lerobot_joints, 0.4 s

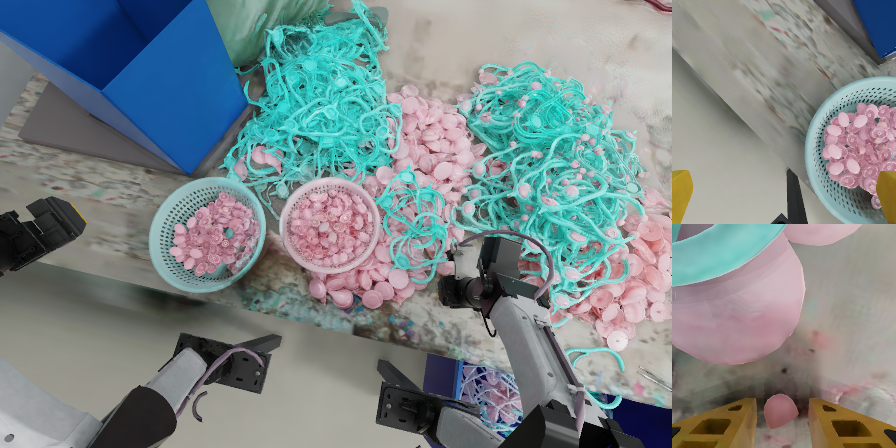R joints -6 91 46 -38 -2 -20, 267 -247 13, 12 4 -99, 26 -97 -1, 25. L joints 58 76 98 -85 6 10, 160 450 310, 33 32 -89, 72 -69 1, 94. Camera 151 3 752, 27 6 -96, 22 -98 0
{"right_j1.pos": -5.6, "right_j2.pos": 91.5, "right_j3.pos": 45.7, "right_j4.pos": -38.0, "right_j5.pos": -2.2, "right_j6.pos": -20.1, "right_grip.pos": 27, "left_j1.pos": 57.7, "left_j2.pos": 76.2, "left_j3.pos": 98.0, "left_j4.pos": -85.0, "left_j5.pos": 6.3, "left_j6.pos": 10.2, "left_grip.pos": 100}

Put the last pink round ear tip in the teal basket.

{"right_j1.pos": -5.4, "right_j2.pos": 92.7, "right_j3.pos": 45.9, "right_j4.pos": -37.2, "right_j5.pos": -2.5, "right_j6.pos": -20.4, "right_grip.pos": 8, "left_j1.pos": 57.7, "left_j2.pos": 76.2, "left_j3.pos": 98.0, "left_j4.pos": -85.0, "left_j5.pos": 6.3, "left_j6.pos": 10.2, "left_grip.pos": 100}
